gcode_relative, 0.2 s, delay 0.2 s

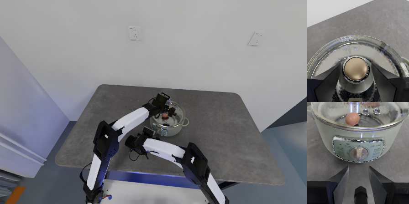R 326 27 97, 75 -35 -56, -41 -91 2, 33. L 488 -50 187, 63 -46 -63, -58 -81 1, 54. Camera -60 17 828, 68 5 -73, 9 -100 2

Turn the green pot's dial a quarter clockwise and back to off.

T1 G91 G1 X0.0 Y0.0 Z0.0 A0.0 B0.0 C0.0 S32.1
T2 G91 G1 X-0.2 Y0.1 Z0.6 A-0.1 B-0.1 C-0.2 S72.4
